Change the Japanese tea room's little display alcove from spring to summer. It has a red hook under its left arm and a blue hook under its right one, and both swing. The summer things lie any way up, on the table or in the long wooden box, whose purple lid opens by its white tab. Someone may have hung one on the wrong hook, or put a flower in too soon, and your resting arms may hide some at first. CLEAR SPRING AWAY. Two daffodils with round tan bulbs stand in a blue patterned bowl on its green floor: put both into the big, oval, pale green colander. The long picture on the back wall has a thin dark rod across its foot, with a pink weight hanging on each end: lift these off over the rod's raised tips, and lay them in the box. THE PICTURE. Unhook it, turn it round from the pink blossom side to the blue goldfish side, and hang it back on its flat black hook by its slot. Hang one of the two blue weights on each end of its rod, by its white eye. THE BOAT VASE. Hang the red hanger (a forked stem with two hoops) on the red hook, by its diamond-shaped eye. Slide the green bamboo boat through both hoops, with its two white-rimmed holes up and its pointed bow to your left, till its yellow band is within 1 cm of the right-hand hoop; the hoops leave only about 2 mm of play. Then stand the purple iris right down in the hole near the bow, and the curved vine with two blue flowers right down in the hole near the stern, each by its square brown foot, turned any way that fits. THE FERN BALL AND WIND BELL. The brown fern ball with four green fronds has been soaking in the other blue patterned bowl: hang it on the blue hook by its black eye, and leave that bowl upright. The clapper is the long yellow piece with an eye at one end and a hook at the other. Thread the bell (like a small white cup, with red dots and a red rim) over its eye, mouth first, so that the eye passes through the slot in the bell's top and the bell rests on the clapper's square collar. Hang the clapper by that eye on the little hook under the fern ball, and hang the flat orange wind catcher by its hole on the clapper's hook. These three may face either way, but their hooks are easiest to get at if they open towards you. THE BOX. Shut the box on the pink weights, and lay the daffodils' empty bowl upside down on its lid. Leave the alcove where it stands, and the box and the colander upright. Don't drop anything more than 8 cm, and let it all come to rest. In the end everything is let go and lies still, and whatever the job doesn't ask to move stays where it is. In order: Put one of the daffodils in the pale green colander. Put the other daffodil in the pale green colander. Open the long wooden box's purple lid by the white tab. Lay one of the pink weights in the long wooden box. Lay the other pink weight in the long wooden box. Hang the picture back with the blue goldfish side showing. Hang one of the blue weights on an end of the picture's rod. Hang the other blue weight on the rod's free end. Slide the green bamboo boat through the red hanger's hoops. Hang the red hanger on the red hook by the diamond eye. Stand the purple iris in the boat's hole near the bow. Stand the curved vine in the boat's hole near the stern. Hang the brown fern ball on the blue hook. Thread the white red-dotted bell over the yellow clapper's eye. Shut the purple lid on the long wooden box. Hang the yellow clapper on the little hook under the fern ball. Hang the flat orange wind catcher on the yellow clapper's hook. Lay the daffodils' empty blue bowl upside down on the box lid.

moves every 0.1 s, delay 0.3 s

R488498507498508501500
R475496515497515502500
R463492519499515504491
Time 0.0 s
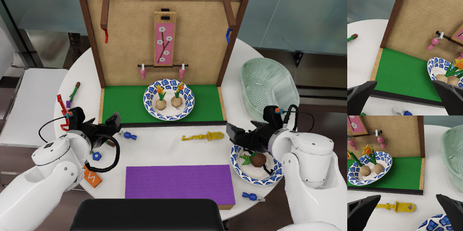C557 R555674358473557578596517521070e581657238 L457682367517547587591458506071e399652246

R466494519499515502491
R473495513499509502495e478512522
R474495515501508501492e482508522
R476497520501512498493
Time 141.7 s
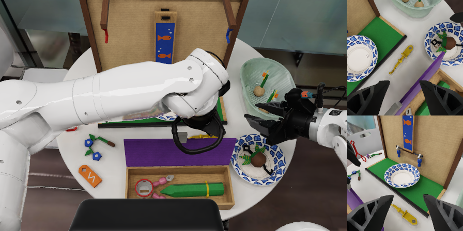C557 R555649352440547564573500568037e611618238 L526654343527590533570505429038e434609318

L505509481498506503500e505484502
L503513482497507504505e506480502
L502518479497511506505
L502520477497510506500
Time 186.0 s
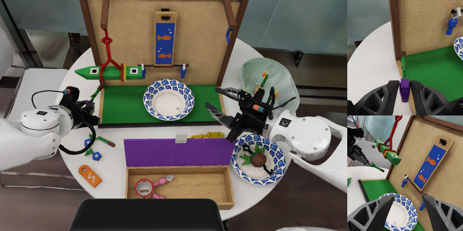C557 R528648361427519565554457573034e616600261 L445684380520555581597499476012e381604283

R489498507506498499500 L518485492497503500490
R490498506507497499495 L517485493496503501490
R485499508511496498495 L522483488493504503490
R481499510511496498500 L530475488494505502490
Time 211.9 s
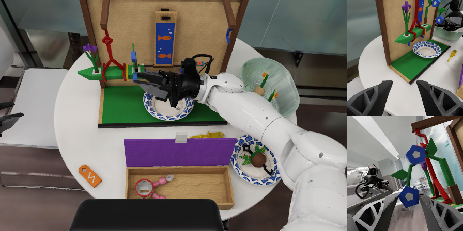C557 R480645372405470505496531595026e575632307 L413645346558547566575499434030e375597227

R501507500
R500507500
R500508500
R500508500
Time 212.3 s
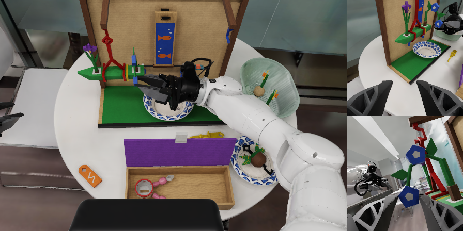C557 R480648372405470505496531595026e573634307 L413645346558547566575499434030e375597227

R500505500
R500502500
hold
hold
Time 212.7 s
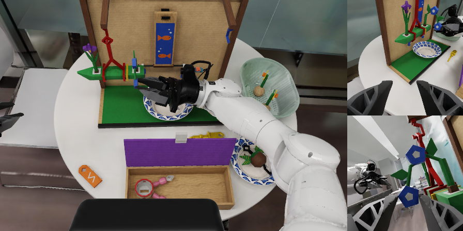C557 R480650372405470505496531595026e572634308 L413645346558547566575499434030e375597227

hold
R500501499500499500518
R500501500500499500518
R500500501500500500514
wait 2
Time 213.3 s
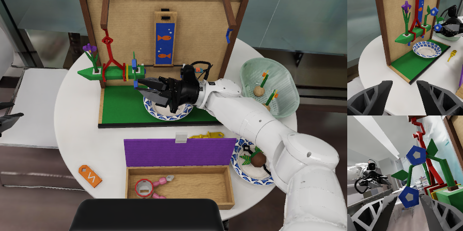C557 R480651372405470505495531595040e572635308 L413645346558547566575499434030e375597227

hold
hold
hold
hold
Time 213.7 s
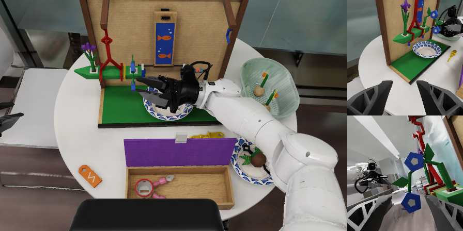C557 R480651372405470505495531595042e572635308 L413645346558547566575499434030e375597227

R515504499
R529509498
R522509500
R521507498498502496500
R529506495497502492500
R526507496498502493500
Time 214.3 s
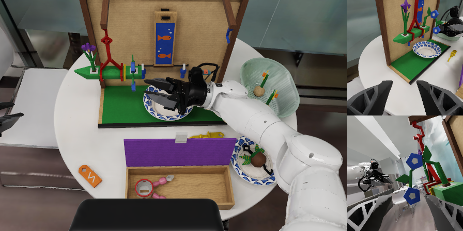C557 R487653372405471505495531595042e575634306 L413645346558547566575499434030e375597227

R523504493498502491500
R527504490496503487500
R526502494497503490500
R523503492497502490507e522489482
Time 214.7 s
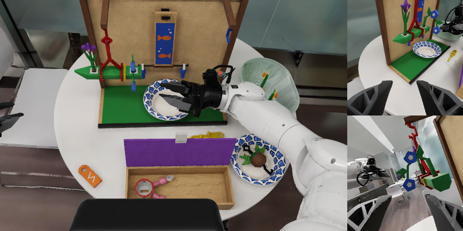C557 R497656370402482509502535594042e585630302 L413645346558547566575499434030e375597227

R528505490496503487507e525486478
R527501494498503490500
R525503492498503490500
R529504491497503488500
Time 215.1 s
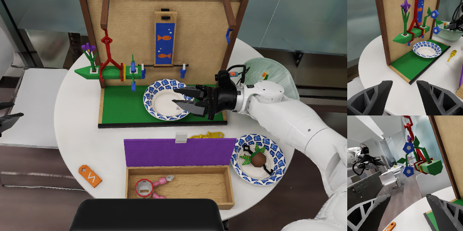C557 R509657368401501515514538592048e596624295 L413645346558547566575499434030e375597227

R528504493497503489500
R526504494497503489506
R530506491496503488506
R528504493497504490500
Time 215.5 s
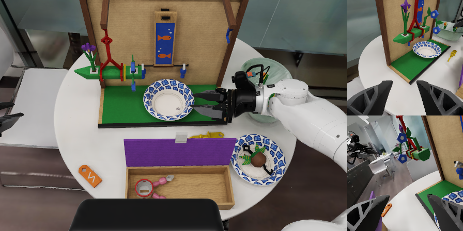C557 R521659365403517519524538589048e604617287 L413645346558547566575499434030e375597227

R527506492497504489500
R530508490497503487500
R526505493498503490500
R525506493497504489506
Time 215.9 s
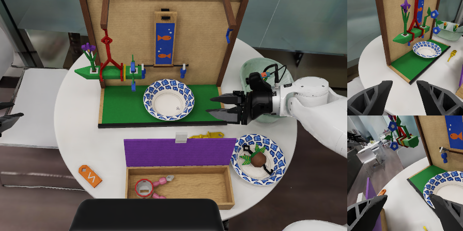C557 R532662362408534522535538586053e609611281 L413645346558547566575499434030e375597227

R530510490496504486506
R524507492497503490500
R523509492496503490500
R528513489495504486500
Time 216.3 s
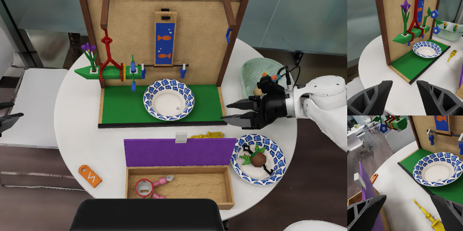C557 R545665359418551525546534582058e612606275 L413645346558547566575499434030e375597227

R521508493497504490500
R518509491497503490506
R525516488495504486506
R517510492497503491500
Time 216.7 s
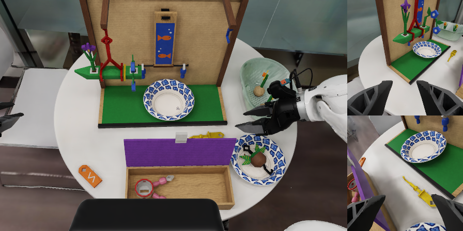C557 R555669356428564527555530578058e614603270 L413645346558547566575499434030e375597227

R514511491497503490500
R520518487494504485500
R521521484493505484500
R518521485494505485500
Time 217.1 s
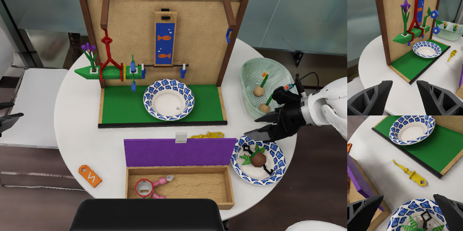C557 R563675352442577526564523573064e615601266 L413645346558547566575499434030e375597227

R509513490496502491500
R506513491496502492500
R509516490496503490500
R506515488495502491500
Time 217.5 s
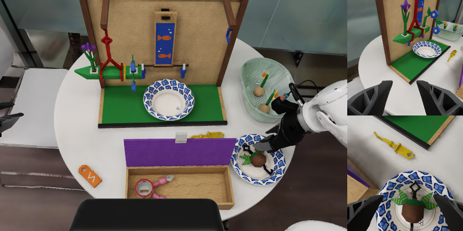C557 R570682347461589523572515567064e615600265 L413645346558547566575499434030e375597227

R503509493497501495500
R501508495498501496500
R502509494497501495500
R500509493497501496500
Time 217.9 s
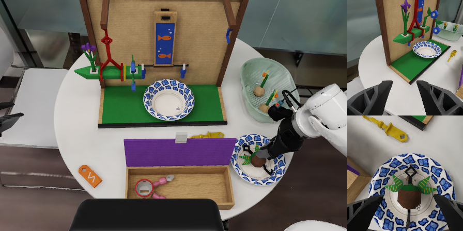C557 R574687344473594520576509564064e615601266 L413645346558547566575499434030e375597227

R501508495498501496500
R501507495498501497500
R500506496498500497500
R501506496498500497500
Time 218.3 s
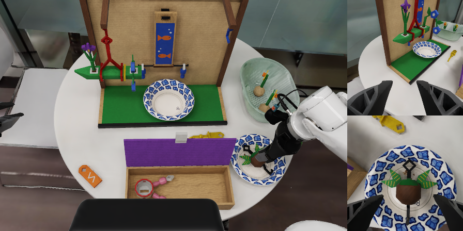C557 R575690342480596518578505562064e615602267 L413645346558547566575499434030e375597227

R500506496498501497500
R500505496
R499502499
hold
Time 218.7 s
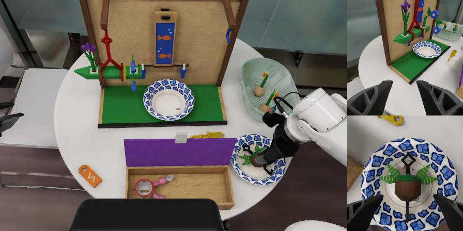C557 R576693340485598515580503561064e615602268 L413645346558547566575499434030e375597227

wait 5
R499510501
R498518503500501499500
R497520501
R497515501
